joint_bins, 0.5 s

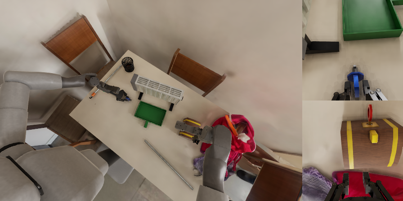R joints 112 49 -130 -73 18 3 72, 488 -382 162, 3 -7 -100, 97 24 1, 24. L joints -80 52 124 -81 -65 -13 -32, 447 138 19, 21 -78 -59, -97 -26 0, 21. Camera 353 -161 871, 22 16 -96, 58 -81 0

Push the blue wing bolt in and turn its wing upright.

128 128 128 128 128 128 128 83 128 128 128 128 128 128 128 0
